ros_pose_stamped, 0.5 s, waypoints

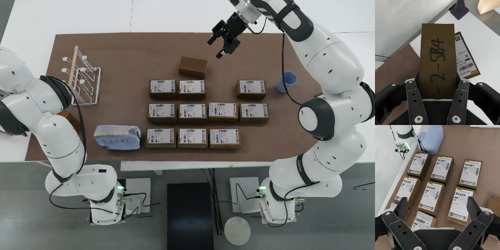R 498 -89 350, -37 64 -67, 92 32 -21, 88. L 375 881 231, -48 14 -87, 59 78 -20, 55. Camera -140 10 1135, 37 1 -93, -1 -100 -1
right_pose: {position: {x: 0.4978, y: -0.0891, z: 0.3502}, orientation: {x: -0.565, y: -0.719, z: -0.149, w: 0.377}}
right_gripper: {position: 0.0884}
left_pose: {position: {x: 0.3747, y: 0.8814, z: 0.2309}, orientation: {x: -0.328, y: -0.908, z: 0.015, w: 0.259}}
left_gripper: {position: 0.0549}

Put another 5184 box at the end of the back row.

right_pose: {position: {x: 0.4976, y: -0.0892, z: 0.3502}, orientation: {x: -0.565, y: -0.718, z: -0.149, w: 0.377}}
left_pose: {position: {x: 0.3726, y: 0.7668, z: 0.2761}, orientation: {x: -0.618, y: -0.772, z: 0.066, w: 0.130}}
left_gripper: {position: 0.0149}
